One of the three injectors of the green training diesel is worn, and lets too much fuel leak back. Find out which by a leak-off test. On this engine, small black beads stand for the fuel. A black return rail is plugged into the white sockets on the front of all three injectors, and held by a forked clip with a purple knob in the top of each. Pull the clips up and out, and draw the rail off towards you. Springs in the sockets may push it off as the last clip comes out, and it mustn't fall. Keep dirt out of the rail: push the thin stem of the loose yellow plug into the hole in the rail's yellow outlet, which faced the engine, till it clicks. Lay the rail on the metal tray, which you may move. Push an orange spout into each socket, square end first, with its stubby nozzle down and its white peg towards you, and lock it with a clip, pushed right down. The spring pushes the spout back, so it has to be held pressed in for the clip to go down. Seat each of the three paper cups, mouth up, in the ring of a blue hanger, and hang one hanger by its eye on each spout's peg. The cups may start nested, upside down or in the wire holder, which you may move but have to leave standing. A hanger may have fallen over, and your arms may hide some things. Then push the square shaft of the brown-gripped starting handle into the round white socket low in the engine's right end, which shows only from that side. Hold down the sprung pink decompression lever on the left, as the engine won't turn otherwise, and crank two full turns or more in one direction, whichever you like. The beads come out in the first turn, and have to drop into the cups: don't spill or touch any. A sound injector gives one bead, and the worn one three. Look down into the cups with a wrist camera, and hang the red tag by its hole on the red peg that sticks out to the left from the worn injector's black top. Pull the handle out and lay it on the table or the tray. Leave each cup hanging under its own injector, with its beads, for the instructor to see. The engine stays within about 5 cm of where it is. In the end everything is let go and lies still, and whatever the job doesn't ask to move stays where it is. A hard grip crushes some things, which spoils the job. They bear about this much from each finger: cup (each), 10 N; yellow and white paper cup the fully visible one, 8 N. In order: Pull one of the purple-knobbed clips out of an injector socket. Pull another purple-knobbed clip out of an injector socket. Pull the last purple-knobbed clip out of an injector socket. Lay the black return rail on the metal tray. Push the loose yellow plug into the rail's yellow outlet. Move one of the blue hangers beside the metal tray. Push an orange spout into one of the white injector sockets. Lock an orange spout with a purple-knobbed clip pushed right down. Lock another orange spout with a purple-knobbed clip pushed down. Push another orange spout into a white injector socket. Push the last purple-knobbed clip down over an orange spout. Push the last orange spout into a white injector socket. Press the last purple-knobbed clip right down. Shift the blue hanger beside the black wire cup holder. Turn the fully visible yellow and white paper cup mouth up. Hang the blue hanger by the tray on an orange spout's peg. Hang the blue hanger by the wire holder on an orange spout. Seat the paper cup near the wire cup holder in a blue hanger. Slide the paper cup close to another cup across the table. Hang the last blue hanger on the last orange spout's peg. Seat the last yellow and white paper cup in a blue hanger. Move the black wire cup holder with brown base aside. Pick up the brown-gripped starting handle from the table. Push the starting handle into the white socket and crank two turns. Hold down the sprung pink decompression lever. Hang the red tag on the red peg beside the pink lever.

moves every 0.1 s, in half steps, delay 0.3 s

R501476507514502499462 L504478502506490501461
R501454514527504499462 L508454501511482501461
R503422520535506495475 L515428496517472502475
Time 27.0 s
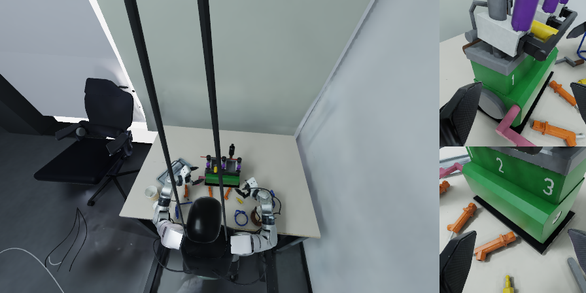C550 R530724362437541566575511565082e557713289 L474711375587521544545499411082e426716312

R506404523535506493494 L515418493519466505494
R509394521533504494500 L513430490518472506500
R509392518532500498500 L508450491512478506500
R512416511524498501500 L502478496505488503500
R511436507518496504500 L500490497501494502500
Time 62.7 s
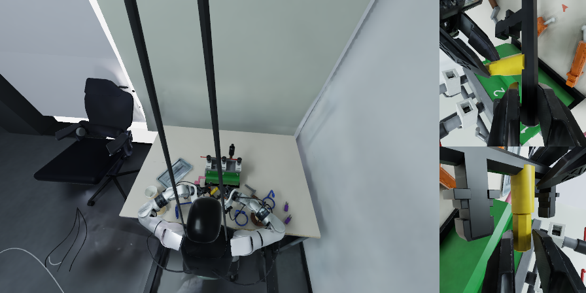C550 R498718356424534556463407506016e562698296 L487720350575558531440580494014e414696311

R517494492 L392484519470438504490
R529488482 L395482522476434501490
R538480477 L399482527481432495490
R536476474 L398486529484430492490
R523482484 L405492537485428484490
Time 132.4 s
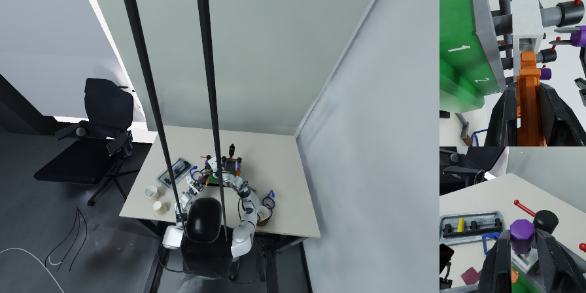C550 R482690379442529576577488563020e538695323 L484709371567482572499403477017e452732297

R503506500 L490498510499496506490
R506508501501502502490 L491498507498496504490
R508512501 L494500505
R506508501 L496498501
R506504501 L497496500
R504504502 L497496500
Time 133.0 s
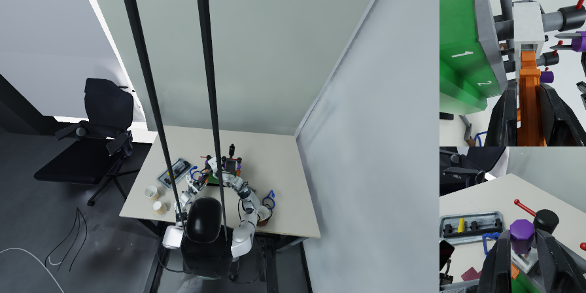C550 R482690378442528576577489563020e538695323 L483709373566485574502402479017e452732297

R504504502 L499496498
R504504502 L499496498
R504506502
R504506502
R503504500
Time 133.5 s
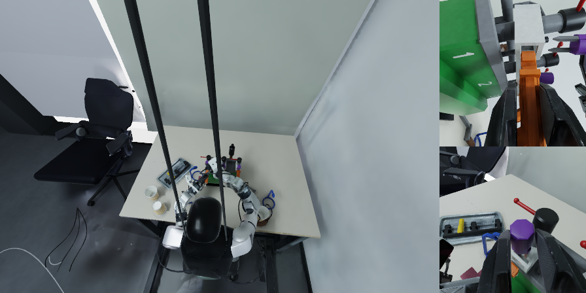C550 R482690378442528576577489563019e539696322 L483709373566485574501402479017e452732298

hold
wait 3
R500500500502502499490 L498502501
L501500507501498502490
L500498513
L501500514
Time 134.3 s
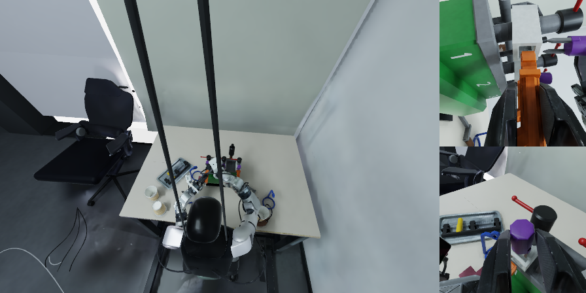C550 R483691379442528577577488562019e539696322 L483709373566484574501402478017e452732298

L504500515
L502500516
L502500516
L501498517e514494517
L502498519e515494519
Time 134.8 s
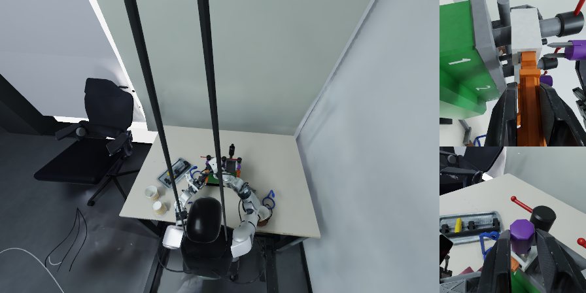C550 R483691379443528577578488562019e539696322 L484708375566484574501403478017e452731299

L502498516
L502500509
L502500506
hold
hold
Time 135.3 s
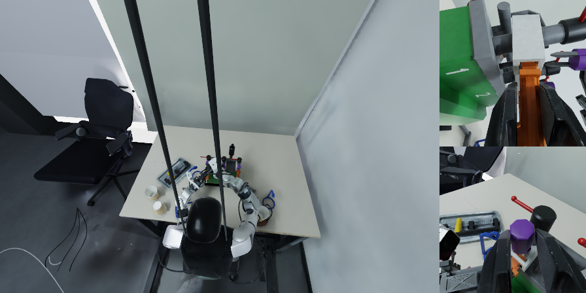C550 R483691379443528577578488562019e539696322 L484708377565484574502403478017e454731302

hold
hold
hold
hold
hold
hold
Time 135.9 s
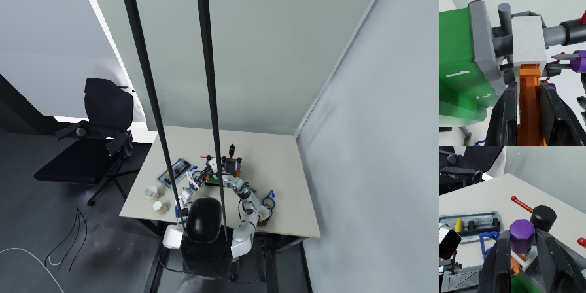C550 R483691379443528577578488562019e539696322 L484708378565484574502403478017e454730302

R500504500499502498490 L499498506
R498506501 L499496511500496500490
R498506501497502500490 L499496511
R500510503 L499498508
R501514504 L498498504
R501514504 L497498502
R501510504 L497498502
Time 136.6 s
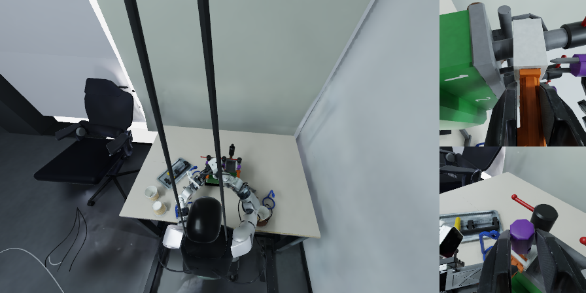C550 R483692379444529578578488561019e538697322 L484708379565484575502403478017e454730303

R501512504 L497498502
R501512504 L497498502
R501514504
R501514504
R501514504
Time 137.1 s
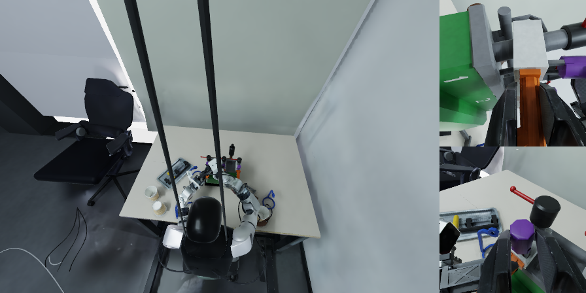C550 R483695379445529578579488560019e538698322 L484708379565484575502403478017e454730303

R501514504
R501516504
R501514504
R501508504
R501506502
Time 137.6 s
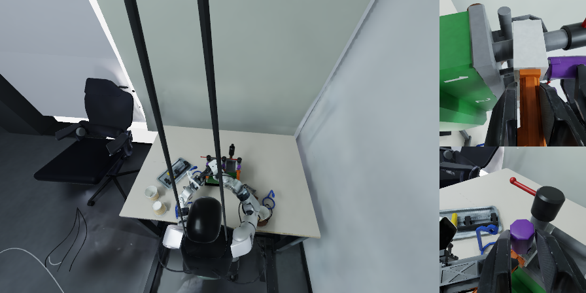C550 R483697380444529578579488561019e539700321 L484708379565484575502403478017e454730303

R501506502
R501506502
R501506502
R501506502
R501506502
R501506502
R500504500499500498516 L497500500
R502502499499498498516 L498500497500498500490
R502500499499498498513 L498500494502496499490
R502492499 L498500491
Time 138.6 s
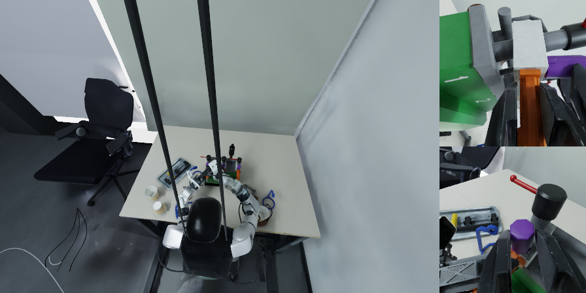C550 R483698380444528578578488561020e539700321 L484708379564484575502403478017e455730303

R502492499 L501502492
R500490500 L499502493
R500490500 L499502493
R500490500 L499502493
R500490500 L499502493
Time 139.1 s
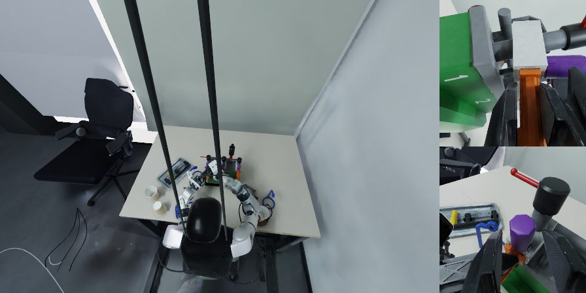C550 R483699380444530577578488561034e539700321 L484708379563484576502402478017e455730302

R500492500 L499502493
R499496498 L499502493
L499502493
L499502493
L499502493
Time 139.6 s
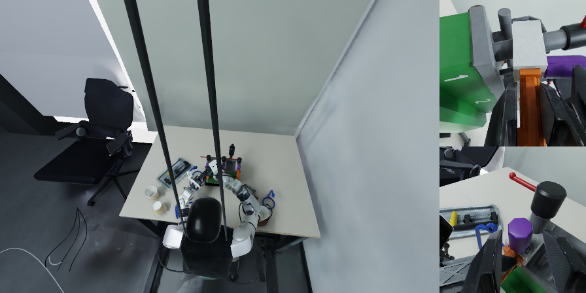C550 R483698380444529577578488561034e539700321 L484708379563484576502402478017e455730302

L499502493
R512494483 L501500494500502500514
R527488466 L500500497500502500514
R538482452500498497500 L500502497500502500511
R539480446498496494500 L506504498
R533478471500484474500 L492508481
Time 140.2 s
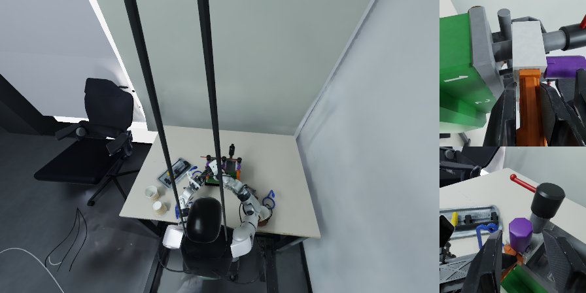C550 R484697379444529578578487561034e540699320 L484707379562484577502403478023e455730302

R527484499501474456500 L477512462
R529490518501470443500 L456516458503508508500
R535504521497472441500 L444516465510514515500
R543506519500474439500 L430524489515524529500
R546504517503472439500 L425534506516530536500
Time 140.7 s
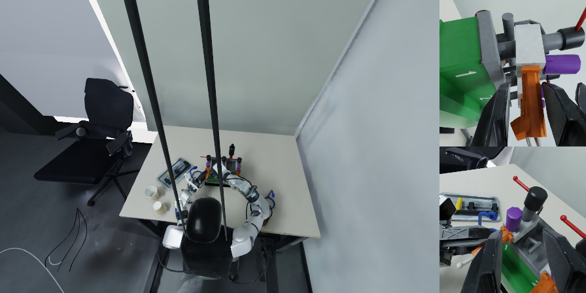C550 R491690372440536571566473570034e548691318 L480709376562484577503402478029e452731300

R553508512505470435500 L423536512517530540500
R559508507505468432500 L432538508516528536500
R570508501507466428500 L433534499519524536500
R577510498509466424500 L432534495521522539500
R584512490509468424500 L422528482529520546540
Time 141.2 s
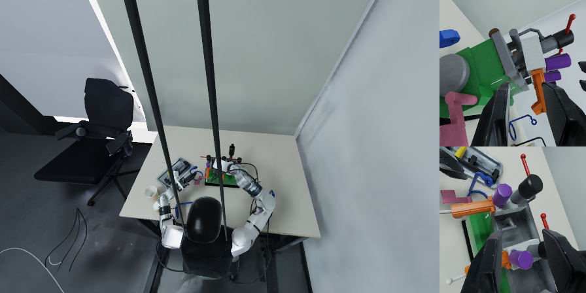C550 R500688374448563558524446581034e550673316 L463713376578492562523412459029e430723305

R589512483510468426500 L416524472536518548540
R597516477510470426500 L411520448541510549539
R600518472510472426500 L410518431543502548520
R605524465508472427500 L411506417542492540508
R608526463505474429500 L416490416543486535500
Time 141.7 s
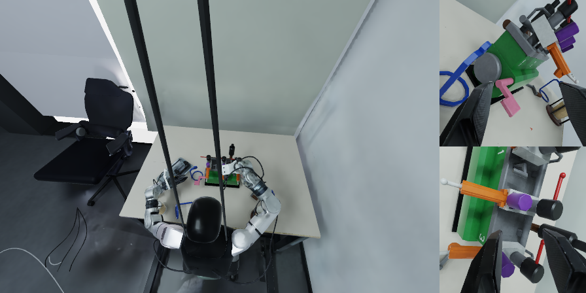C550 R517689371473581552471441576034e553667310 L447718371587507549541435436073e417712302

R616534459503478433500 L415492412536476530500
R615540458500480436500 L413488413534470530500
R622544454500482442500 L405496409526466530500
R619546457496482447500 L400502409522466534500
R625552458491484451500 L393508406515468542500
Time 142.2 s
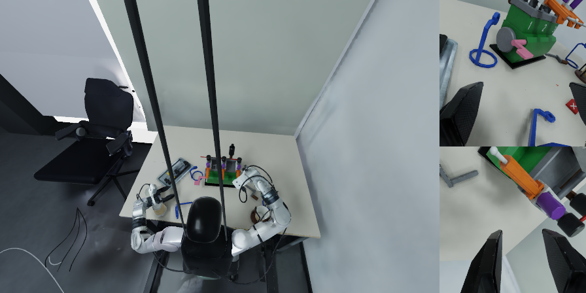C550 R538692363502584555435460565034e560667299 L431724352580516558559461429081e412711283

R623556459488486456500 L390514406510472548500
R625562462481486464500 L405512425503480546500
R625568465476482470500 L422506444502488542500
R608572476469474481500 L450502469500492526500
R595570478463470489500 L467500480498492514500e493474491
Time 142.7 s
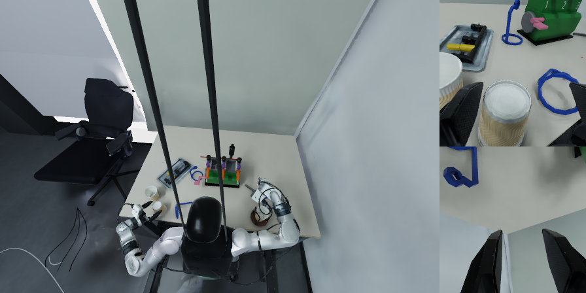C550 R564702353525580554418488555034e564668286 L413726331562526574578487439081e416709263

R561560490463466499500 L477498487497494505500e490472490
R541552491465466505500 L481496492497494502500
R518538496472468510500 L482496496498492501500
R508528501476470509500 L482498494496492501500
R503522500481476508500 L485498494497494500500
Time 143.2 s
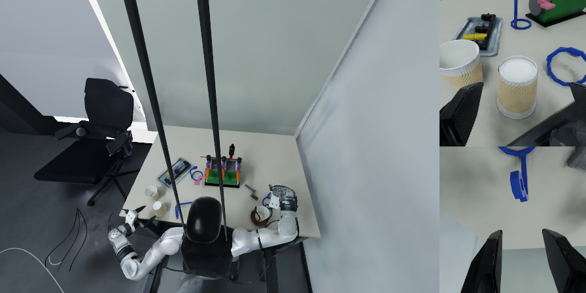C550 R579717352517589542404504528034e563670292 L407727327557533575580499440081e415706261

R506518495485482504500 L490498497
R511512491491494502500 L494498499e495484497
R514508492 Le495484497
R512506496
R512506496
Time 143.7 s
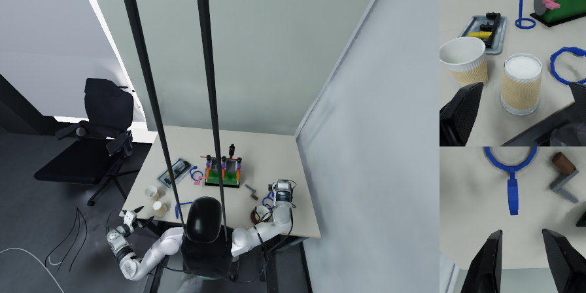C550 R577720353502594534400499508034e561671300 L404727326554534577582499443081e415705261

R512506496
R512504496
R509504495
R506504495
R503502498
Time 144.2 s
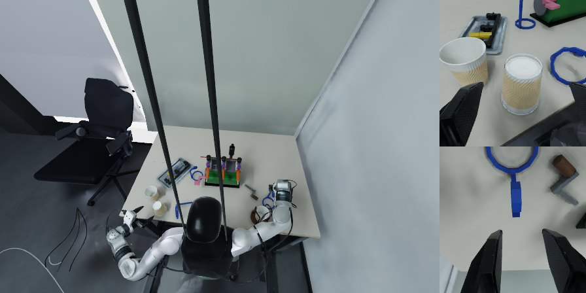C550 R578720353502594534400499508034e561671301 L405727326555534577582499442081e414703261

hold
hold
hold
hold
hold
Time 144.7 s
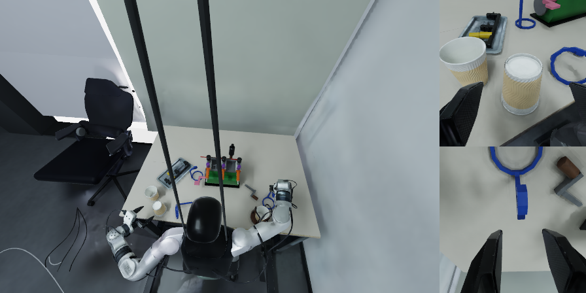C550 R578721353503594533400500509034e561672301 L404727326555534577582499442081e414703261

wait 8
R498514507500494500500 L512512518501500502500
R497528512503490500500 L525524534
R499536518504490499500 L535534544
R501532520506492501500 L536538543
R497530522504494502500 L534536540
R502528519 L533536538
R503516510 L523524523
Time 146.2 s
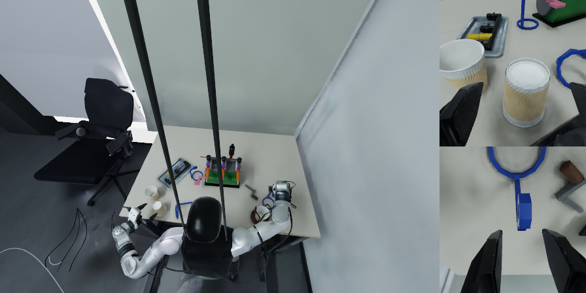C550 R578727355501594534400499504034e561674302 L408731333554533577582500443081e414706263

R504506505 L513514510
R504500502 L507506502
R503500500 L506502501
R503498500502502499466 L504500502501500502495
R502498499502502499466 L504500502501500502495
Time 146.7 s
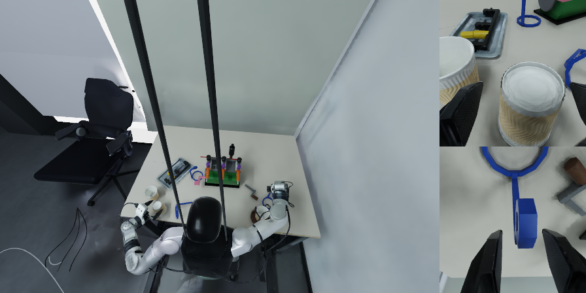C550 R578730357500594534400499503034e560676304 L412735337554534577582499443081e414709266

R500500500500500500480 L503500500501500502495
R498500501500500500493e498490501 L503500500500500500495
R498500501500500500493 L501500502500500500495
R500500500500500500493 L500500500500500500495
R503502498 L500500500500500500495
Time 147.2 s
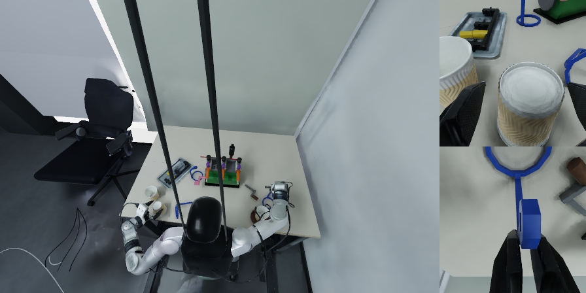C550 R578730357501594535400500503008e560676304 L413736337554534577582500443075e415709265

L500500500500500500495
L500500500500500500495
L500500500500500500495
L500500500500500500495
L500500500500500500495
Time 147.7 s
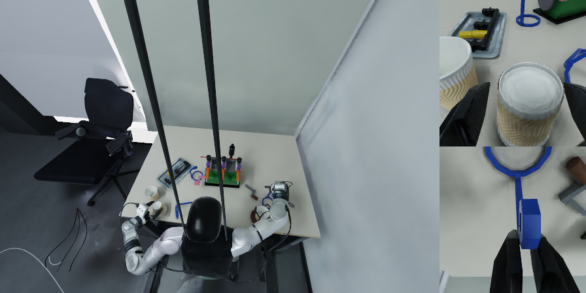C550 R578730357501594535400500503008e560675304 L413736337554534577582499443066e415709265

L500500500500500500495
L500500500500500500495
L500500500500500500495
L500500500500500500495
hold
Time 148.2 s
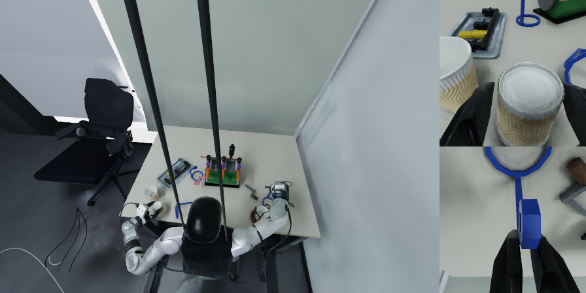C550 R578730357501594535400500503008e560675304 L413736337554534577582499443059e415709265

hold
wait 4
R500482500 L500484500
R498464501 L500470500
R500454497 L500456503
R503456495 L501450504
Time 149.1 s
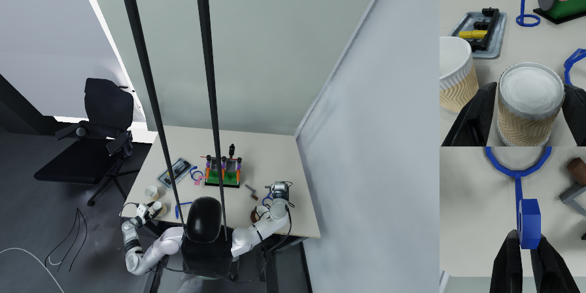C550 R578730357501594535400500503008e560675304 L413736337554534577582500443055e414709265

R505474493 L501464504
R506490495 L500480503
R503502498 L498492504
L498494501
L498494501
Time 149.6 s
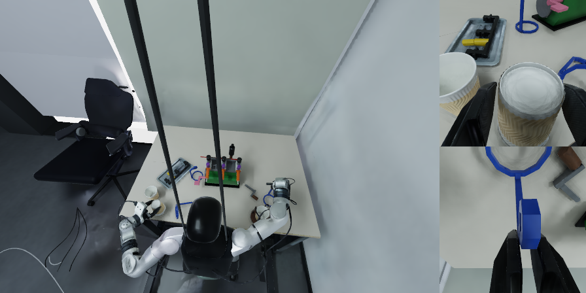C550 R578721357501593535400499503008e559671304 L413729337554535577582499443055e413705263

L498494501
L498498501
hold
hold
hold
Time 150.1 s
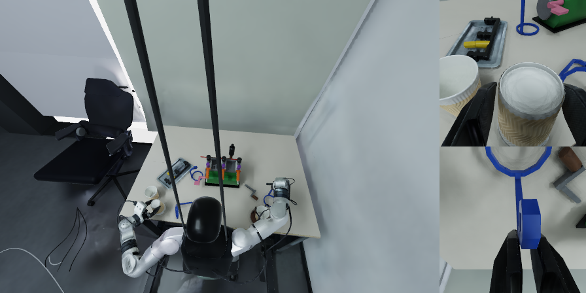C550 R578721357501594535400500503008e559671304 L413728337554534577582500443055e413705263

R505500509503518500508
R509500521507534499500
R510500525511550504500
R515498522512556503500
R517496515512556506500
R516494510512554506500
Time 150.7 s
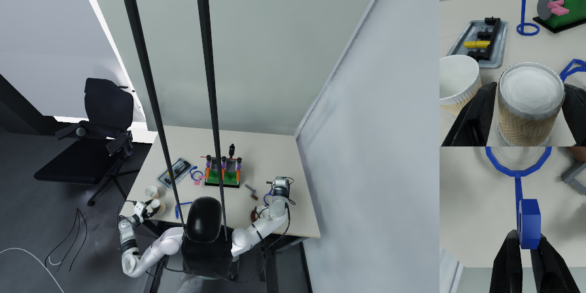C550 R580721359507593536401502515008e558672306 L412728337554534577582500443055e413705263

R518492504512554506500
R519490498514556504500
R526484487514560504500
R528482480515564506500
R526482472513568507500
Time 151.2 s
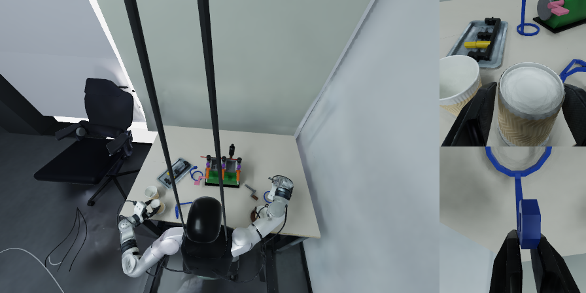C550 R586722360525590535419500558008e559675306 L412728337554534577582500443055e413705263

R530484461512570508500
R529488449509572508500
R531492440506572508500
R527498428502572512500
R522504421500572513500
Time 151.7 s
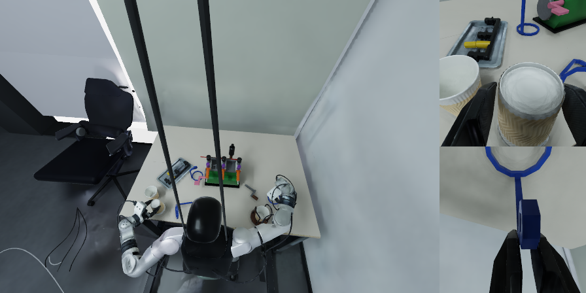C550 R594720352539589525453496588008e563677298 L412728337554534577582500443055e413705263

R516510414495572517500
R512514409492572519500
R504514425492558519500
R500512439492544516500
R498520466496524511500
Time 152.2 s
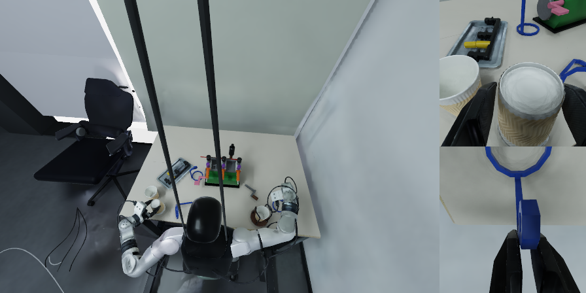C550 R600722333539592498510498600008e565676291 L412728337554534577582500443055e413705263

R501530482498514504500
R499538493501506502500
R498542497
R499528498
R499512498
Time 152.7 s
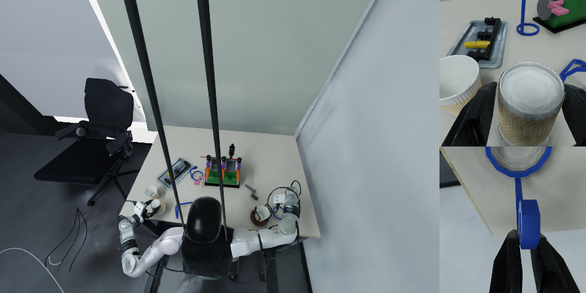C550 R601726326532594488528502596008e565676290 L412728337554534577582500443055e413705263

R500504497501502502521
R499502498498502501521
R499502496498502501513
R500500497
R502498496
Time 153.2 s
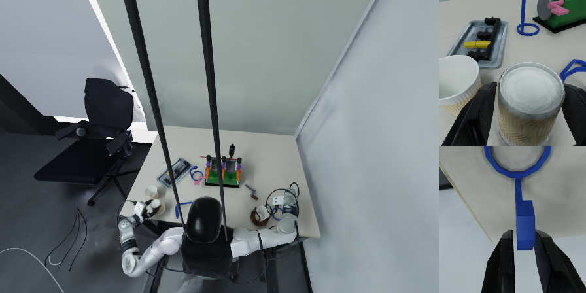C550 R600731326532594489528502596021e565677290 L412728337554534577582500443055e413705263

hold
hold
hold
hold
hold
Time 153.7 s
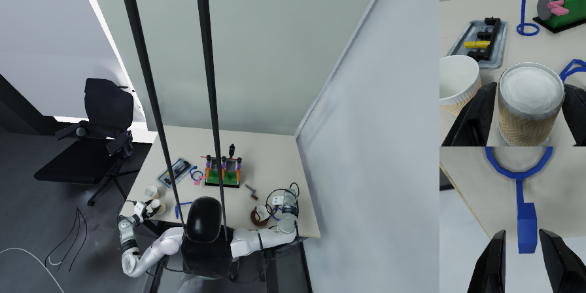C550 R600731326532594488529502596028e565677290 L412728337554534577582500443055e413705264

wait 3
R494476502 L517478525507492487500
R490454503 L533458548513486472500
R481434521511506504500 L551434567516478452500
R473430534519510508500 L553426570515472442500
R462432561539520517500 L554422565511472433500
R451436580553524525500 L554420559508472430500
R438436590560522534500 L555424553504476428500
R430432591563516537500 L557428549501480428500
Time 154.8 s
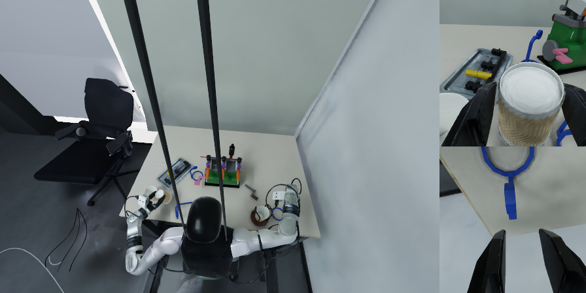C550 R597720329529596494533496594028e565674289 L419717349547512587588482455055e414709266

R417428586559506542500 L559436545497486426500
R410424579557498547500 L564440542494490425500
R403420567551488551500 L571446541490494426500
R396418559545480554500 L575448540487498429500
R388420548537474560500 L585452537484504428500e566550596
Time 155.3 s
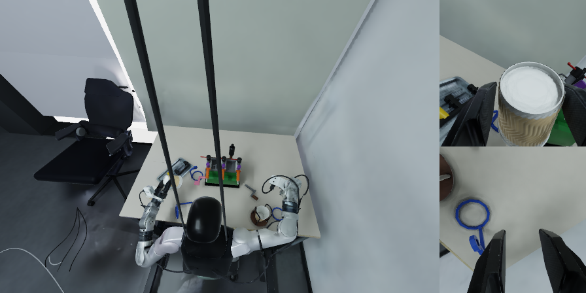C550 R584705347505594533550469581028e564672290 L429701362529487595573439470055e419718274

R384424541530470563500 L593454536481508431500e583542605
R381432530523470568500 L606454531478514433500
R382434525519470572500 L614454527477518439500
R383440516511472575500 L625452519477524445500
R386446514506472579500 L630448512479526451500
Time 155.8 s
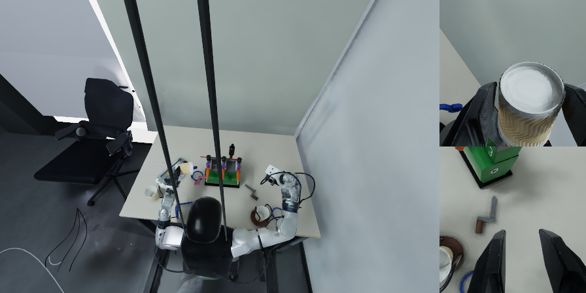C550 R559689358458572555553471579028e564672292 L447687372518483597524405479055e434728295

R391452510505478580540 L609454503485524466500
R394454508503480582540 L588466499488518479500
R393456503501484581540 L553480496494510492500e545484518
R393456503500484584522 L536486494499508498500e531492506
R397460502499488585510 L521492494502504503500
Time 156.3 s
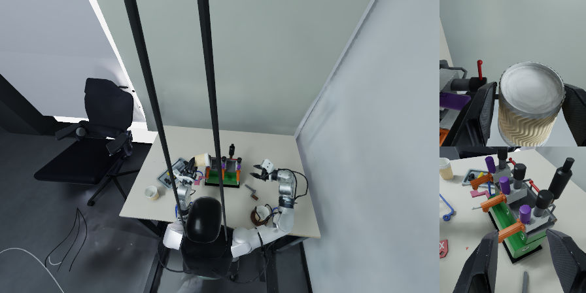C550 R539681361421538549551495586051e563676297 L467678375526489596487401492055e452725312

R399458501500492587500 L518488494505504503500
R405462499497498587500 L518488494505504503500
R410464500494502589500 L518488494504504502500
R418472499490506587500e454622516 L515490493504504502500
R422480498487510584500e430634515 L512494496
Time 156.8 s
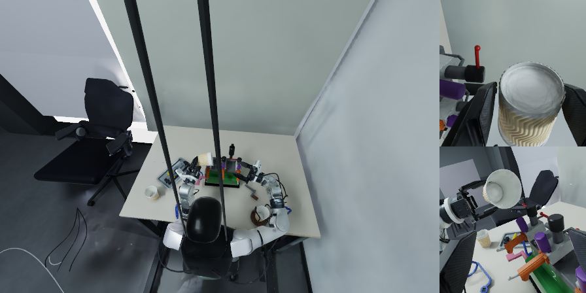C550 R515679364412483544538532587082e561691299 L471677376528491596484401495055e457724314

R429492495481514576500 L506496498
R434500494479518570500 L502496499
R445506492479514555500
R456508489483510539500
R474500490492506519500e453530489
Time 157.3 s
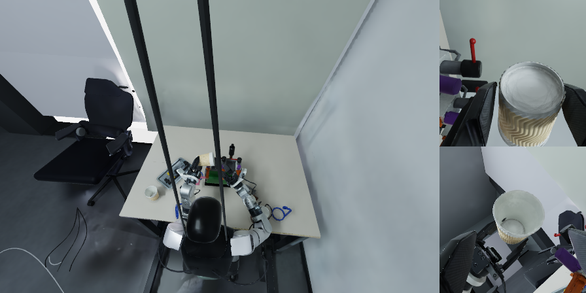C550 R499680365438446556517561578082e551714300 L473676375530490595485401494055e458724314

R483494488499500508500e471518492
R490486490
R491486489
R488486489
R488486489
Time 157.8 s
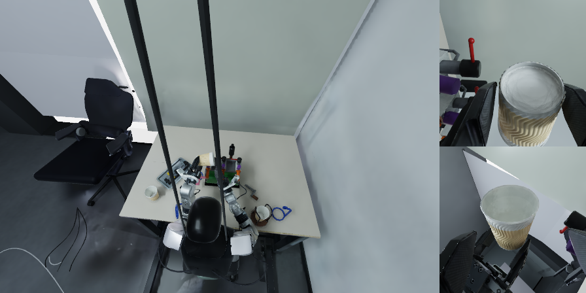C550 R494682365455441567509572569082e538724298 L473676375530490595485401494055e458724314

R490490490
R494492492
R496496495
hold
hold
